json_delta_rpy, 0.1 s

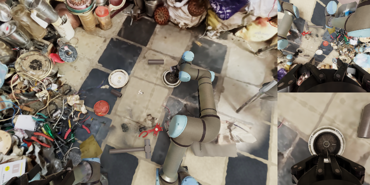R 792 -387 74, 0 1 -100, 100 9 0, 15. L 258 225 724, 47 2 -88, -3 100 1, 87. Camera 320 -19 1151, 31 -3 -95, -7 -100 0

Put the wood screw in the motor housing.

{"right": {"position": {"x": -4.1, "y": 9.4, "z": 7.3}}}
